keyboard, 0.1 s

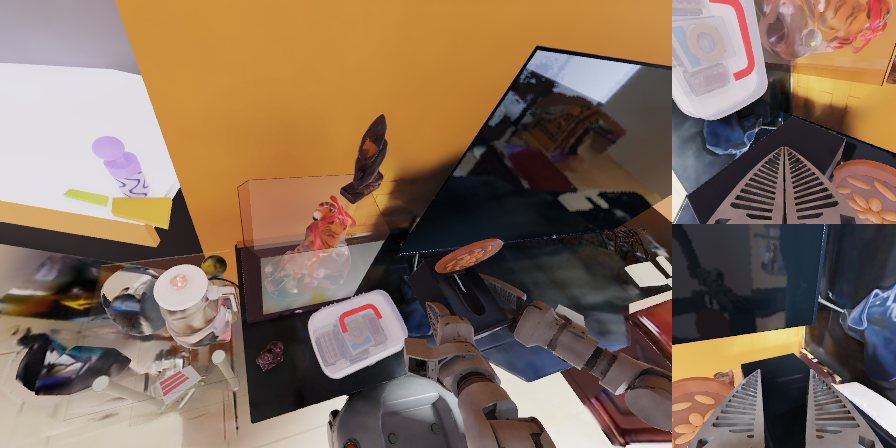R 490 588 313, -52 41 75, 13 91 -41, 60. L 344 586 254, 18 60 78, -17 -76 62, 0. Camera 888, 15 77 62, 98 -19 0

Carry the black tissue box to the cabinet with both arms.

R> d13 f6 w4 L> d12 f6 w5 e1
